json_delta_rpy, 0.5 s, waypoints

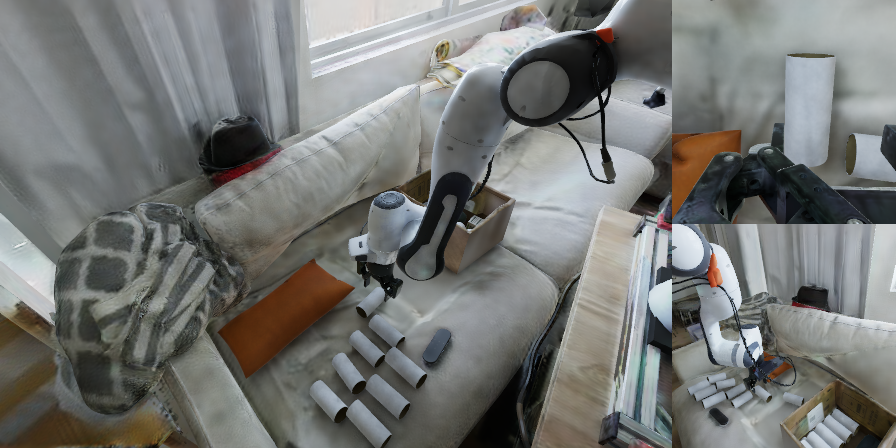R 553 65 249, 3 6 -100, -99 10 -2, 71. Camera 275 543 1071, 47 -54 -70, -79 -61 -6

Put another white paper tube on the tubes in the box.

{"arm": {"position": {"x": 10.6, "y": 1.5, "z": -17.2}, "rotation": {"roll": 0.5, "pitch": -1.5, "yaw": 0.0}, "grip": 0.82}}
